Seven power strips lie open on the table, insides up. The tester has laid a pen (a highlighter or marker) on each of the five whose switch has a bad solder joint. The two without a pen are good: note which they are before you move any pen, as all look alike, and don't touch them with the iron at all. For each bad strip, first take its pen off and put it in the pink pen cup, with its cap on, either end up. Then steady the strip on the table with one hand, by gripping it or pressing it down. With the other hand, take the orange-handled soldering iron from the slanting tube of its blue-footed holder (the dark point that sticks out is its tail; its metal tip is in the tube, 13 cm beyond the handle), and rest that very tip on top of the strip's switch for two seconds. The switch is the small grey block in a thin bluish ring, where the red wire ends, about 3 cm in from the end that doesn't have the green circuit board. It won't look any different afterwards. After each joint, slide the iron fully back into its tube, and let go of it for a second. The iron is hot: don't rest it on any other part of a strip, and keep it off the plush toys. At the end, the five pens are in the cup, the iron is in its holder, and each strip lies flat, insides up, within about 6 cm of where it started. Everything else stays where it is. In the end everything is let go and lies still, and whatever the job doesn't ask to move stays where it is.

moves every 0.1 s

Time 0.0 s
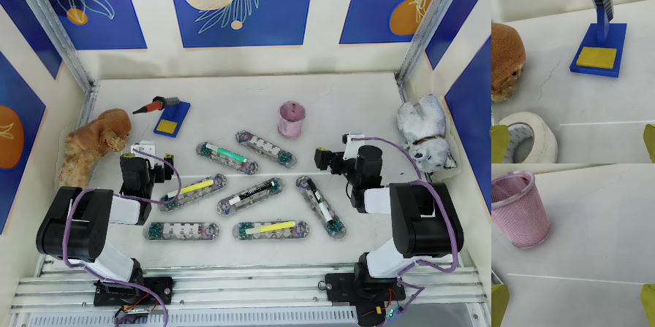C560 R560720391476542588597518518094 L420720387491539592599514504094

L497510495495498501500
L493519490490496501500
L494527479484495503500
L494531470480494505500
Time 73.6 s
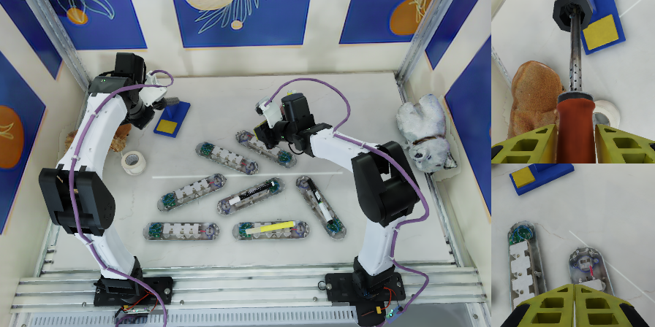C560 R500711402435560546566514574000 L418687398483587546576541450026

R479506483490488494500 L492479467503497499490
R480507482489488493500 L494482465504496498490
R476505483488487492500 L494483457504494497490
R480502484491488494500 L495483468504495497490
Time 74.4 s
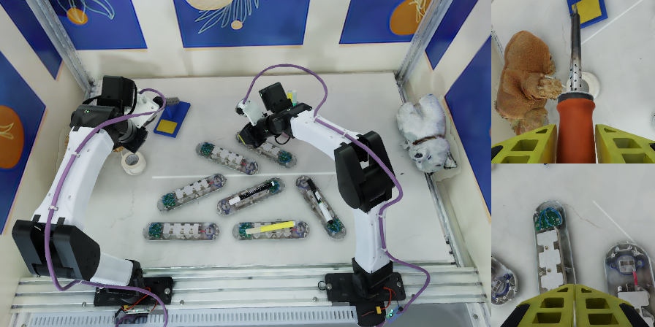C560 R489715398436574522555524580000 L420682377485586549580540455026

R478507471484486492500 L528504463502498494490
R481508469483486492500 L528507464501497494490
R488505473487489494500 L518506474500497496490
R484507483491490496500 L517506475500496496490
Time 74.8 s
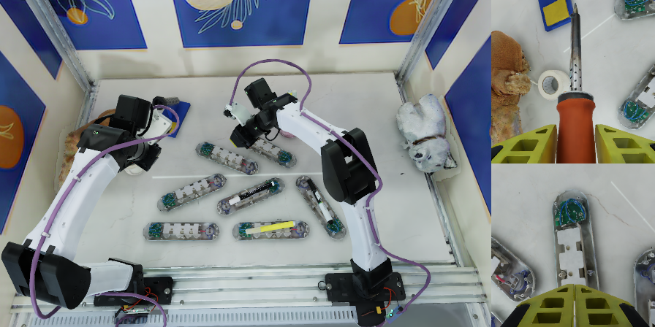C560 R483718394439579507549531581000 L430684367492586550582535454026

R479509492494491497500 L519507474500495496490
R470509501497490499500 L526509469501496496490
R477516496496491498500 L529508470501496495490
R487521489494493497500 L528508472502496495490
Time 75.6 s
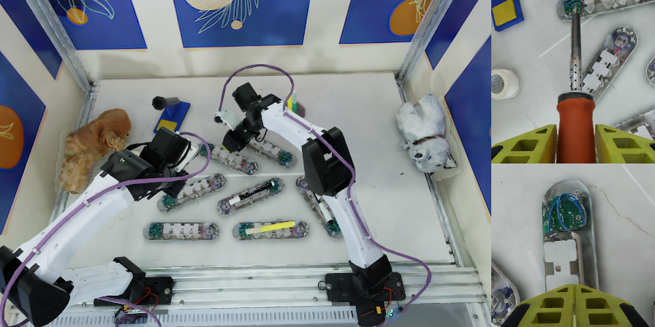C560 R477729396443582499547534581000 L449691352502587549583525451026

R494494490499495501500 L533505488503499496490
R494494490499495501500 L525503493504498496490
R494494491499495501500 L526505498504498497490
R495494492499496500500 L530507501503499497490
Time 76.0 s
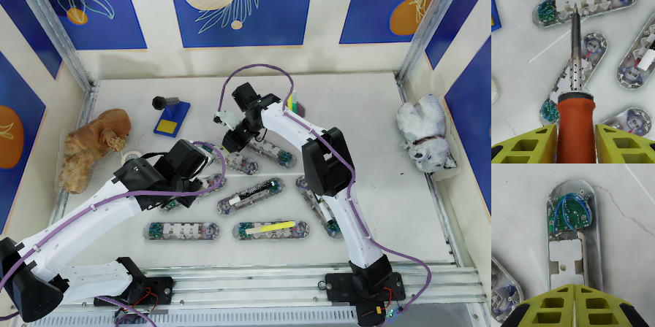C560 R476728396442582497545535582000 L459692347508587549582522447026

R496496494 L540509500503502497490
R498501495 L530506502503500497490
R501504497 L531506507503501498490
R502504499 L534507510503502499490
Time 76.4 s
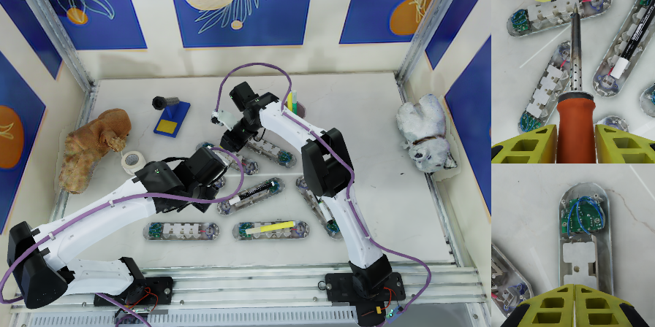C560 R475727394442582495543535583000 L469696346512588546580519443026

R501503500 L539509511503504500490
R501502501 L536511519503503500490
R501502501 L530509525504501499490
R501502501 L523505524504500499490
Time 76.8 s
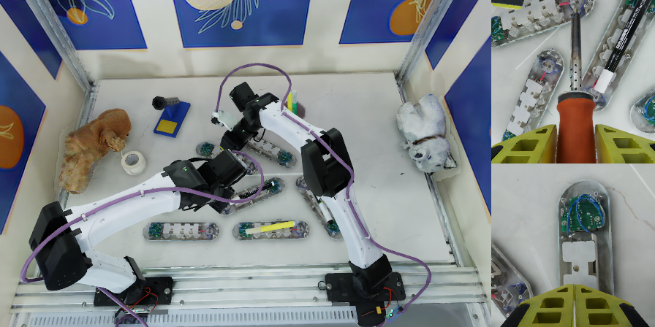C560 R475727394443582495543535583000 L477704348510589544577521440026

R501504501 L517506522503499500490
R501505501 L512504521503499501490
R501506500 L510504521502499501490
R501508500499501499500 L509504518502499502490
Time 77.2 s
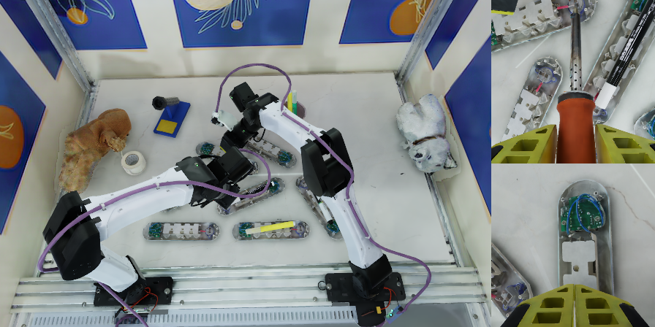C560 R475727394443582495543535583000 L479708351508590543577521440026

R501508500 L508501515
R501510500 L507497512
R501510500499501499500 L506495510503500499490
R501510500 L505494510503500499490
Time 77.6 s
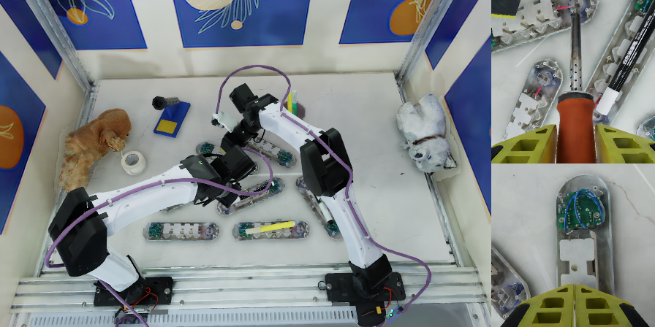C560 R476729394443582494543536583000 L480710353507590542577522440026

R504511501499501498500 L505494509503500500490
R506511501499501496500 L505494509
R507510502500501495500 L506494508
R507507502500501496500 L504495507
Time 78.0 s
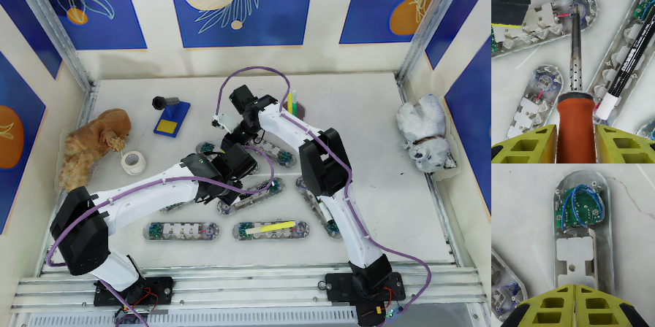C560 R476730393444582493543536582000 L481708354508590543577522440026

R506507503501501496500 L501498505
R506507503501501496500 L500499503
R506507503501501496500 L499499503
R506507503501501496500 L499499502
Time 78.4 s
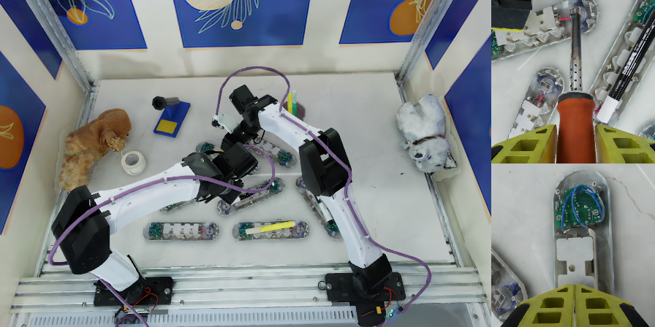C560 R476730393444582493543536582000 L481708355507590544577523441026

R506507503501501496500
R506507503501501496500
R506507503501501497500
R505506502501501497500
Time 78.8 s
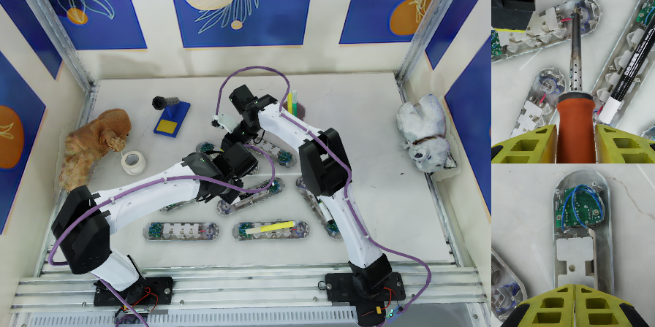C560 R476730393444582493543536583000 L481708355507589544577524441026

R505506502
R505506502
R505506502
R504505501
R504505501 L500503499
R504505501 L499506498499500501490
R504506501 L499507498
R504506501 L498507497
R504505501 L498507497
R504505501 L498507497
R504505501 L498507497
R504506501 L498507497
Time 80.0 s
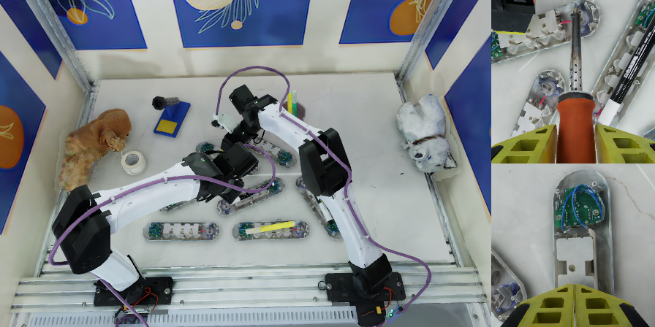C560 R476730393444582493543536583000 L482708356507589545577523441026

R504506501 L497507497
R504505501 L497506497
R504505501 L497505497
R504506501 L498503498
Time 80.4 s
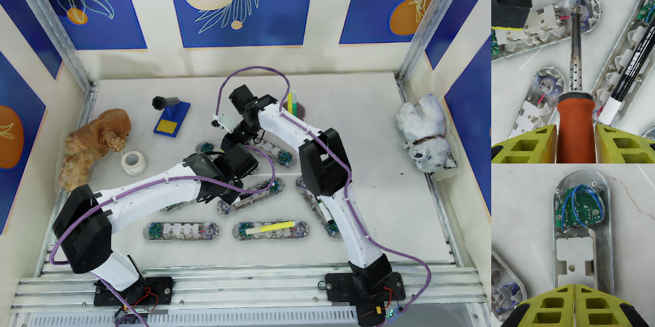C560 R476730393444582493543536583000 L481709355506589544577524441026

R504506501 L499501499
R504505501
R504505501
R504506501 L499501499
R504506501 L499502498499500501490
R504505501 L500502498
R504505501
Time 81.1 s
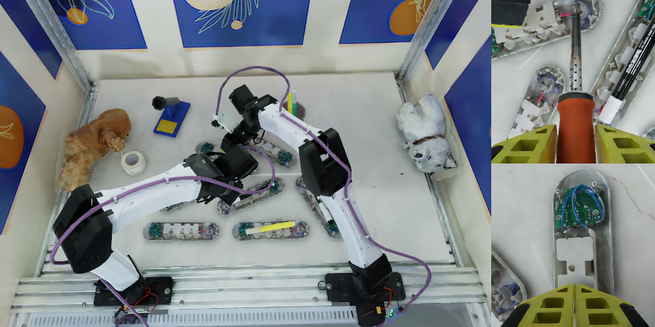C560 R476730393444582493543536583000 L481710355506590544577524441026

R504506501
R504506501
R504505501
R504505501
R504506501
R504505501
R504505502
R504505502
R504505501 L500500500
R504505501 L499501500
R504506501 L499503500499501501490
R504506501 L499504499
R504505501 L499505499498501502490
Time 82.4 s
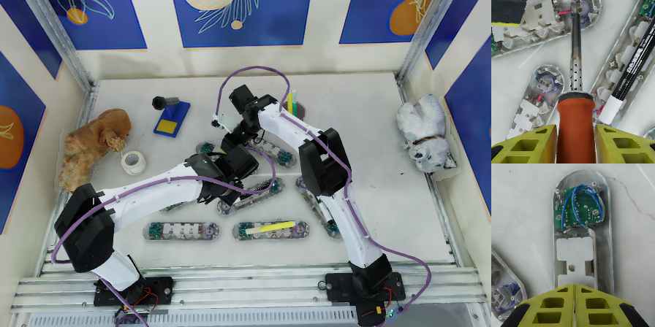C560 R476730393444582493543536583000 L481711355505590543577524441026

R504505501 L499506500
R504506501 L499505500
R504506501 L500502500
R504505501 L500502499
R504505501 L500502500
R504506501 L499503499
R504505501 L499503498498501501490
R504505501 L499503498
R504505501 L499503498
R504505501 L499503498
R504505501 L499503498
R504505501 L499503498
R504506501 L500502498
R504506501 L500502498
R504505501 L500502499
R504506501 L500502498
R504506501 L500502498
R504505501 L501502498
R504505501 L500502498
R504506501 L500502498
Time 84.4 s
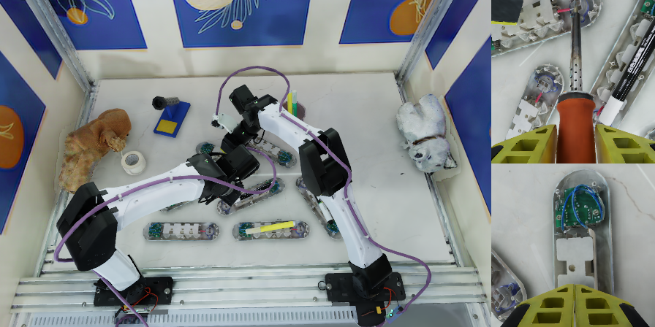C560 R476730393444582493543536583000 L481712355504590543577524441026

R504506501 L499502498
R504506501 L499502499
R504505501 L499502499
R504505501 L499502498
R504505501 L500501498
R504506501 L499501498
R504505501 L499501499
R504505501 L499501499
R504506501 L499501498
R504505501 L500501498
R504505501 L500501498
R504505501
R504505501
R504505501
R504506501
R504506501
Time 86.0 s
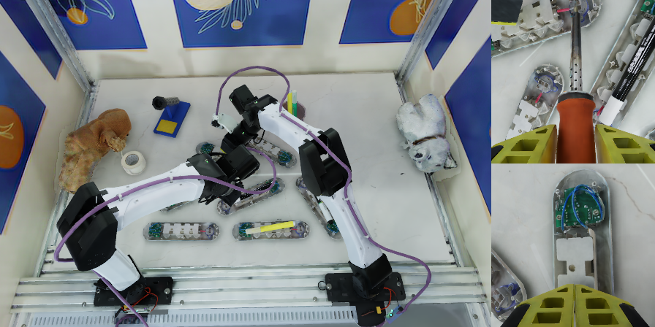C560 R476730393444582493543536583000 L481712355504590543576525440026

R504505501
R505505501
R504506501
R504506501
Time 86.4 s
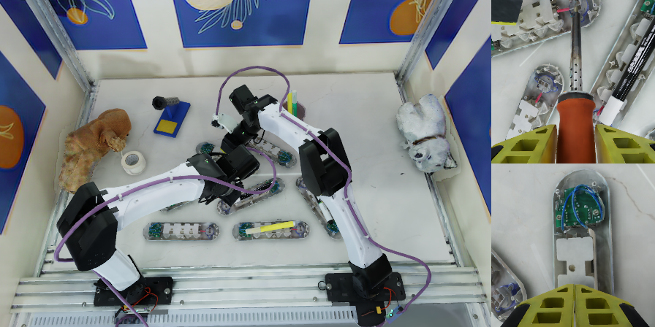C560 R476730393444582493543536583000 L481712355504590543576525440026

R504506501
R504506501
R504505501
R504506501
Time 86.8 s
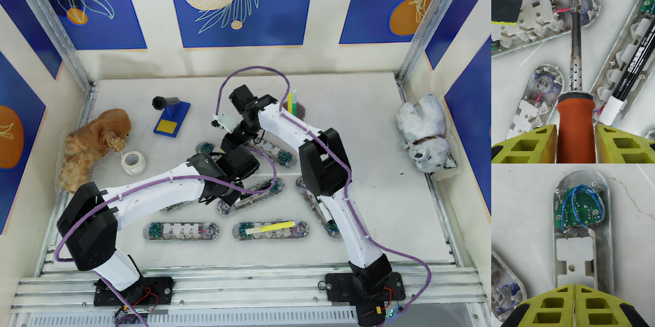C560 R476730393444582493543536583000 L481712355504590543576525440026

R504505501
R504505501
R504506501
R504506501
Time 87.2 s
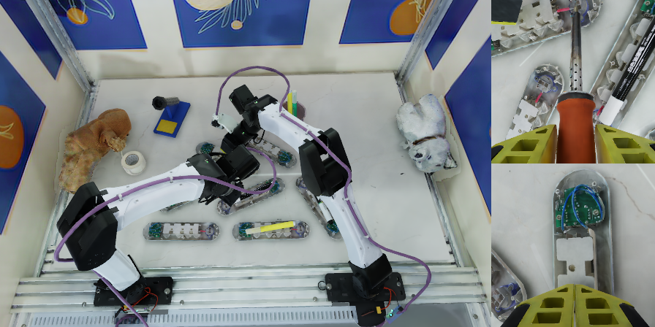C560 R476730393444583493543536583000 L481712355504590543576525440026

R504505501
R504505501
R504505501
R504505501
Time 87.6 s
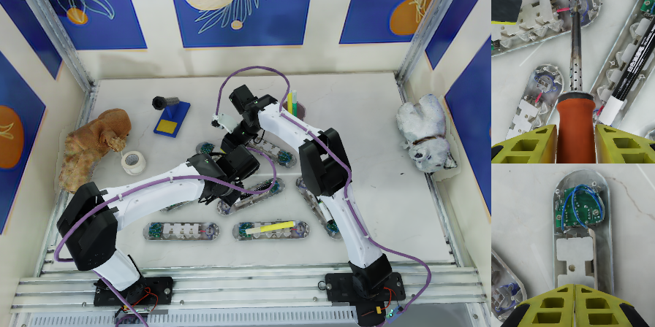C560 R476730393444583493543536583000 L481712355504590542576525440026

R504506501
R504506501
R504505501 L491492494500497501490
R504505501 L482484488500495501490
R504506501 L475477478500496501490
R504505501 L471470471501496501490
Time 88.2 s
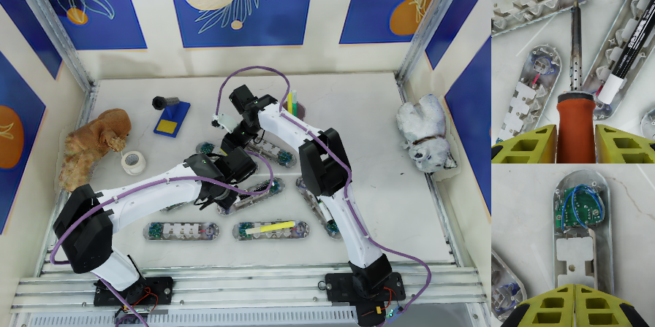C560 R476730393444583493543536583000 L476712349500594535576523439026

R504505501 L473463470505497500490
R504505501 L484464485509496497490
R504506501 L486460491511501496490
R504505501 L485458493511505496490
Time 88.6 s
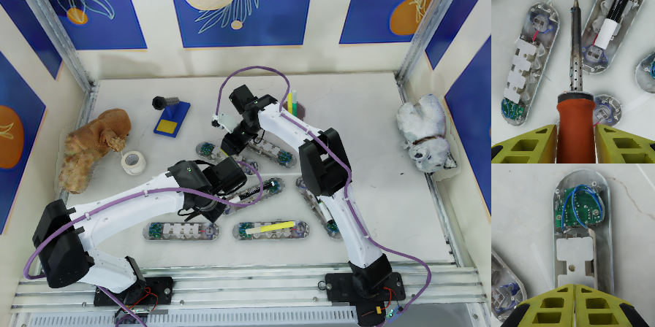C560 R476730393444583493543536583000 L470706340498595532574522437026

R504505501 L487457494512507496490
R504505501 L484455509513506496490
R504505501 L482456525513503496490
R504506501 L481453538514501496490
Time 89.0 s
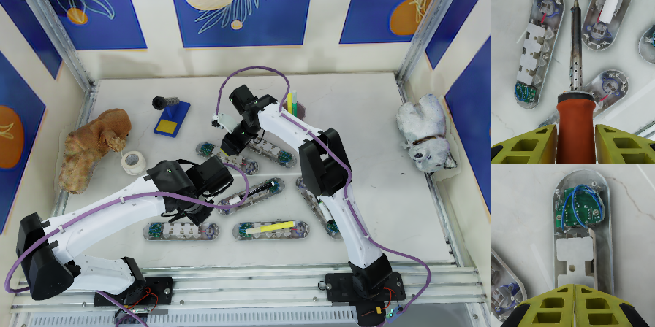C560 R476730393444583493543536583000 L463700335499595531569523432026

R503502501 L480451546516500496490
R502497502501501499500 L479452546516501496490
R501494503502501500500 L476454546516501497490
R500493502 L483460538516501497490
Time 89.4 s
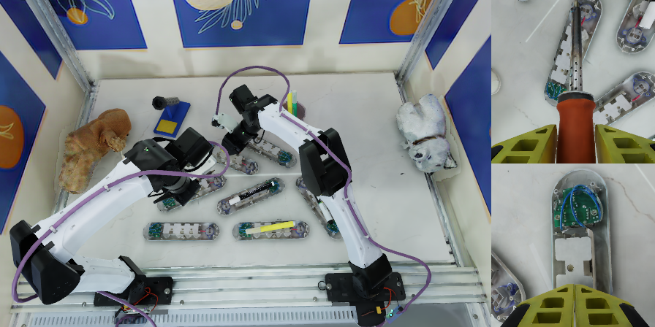C560 R476730394444583494543535583000 L454692346498595532571524434026

R499487502502501502500 L482462539516501498490
R499481503503501503500 L479463541516500499490
R498475503504501504500 L473462547517498500490
R498475503504500504500 L480465542517499501490
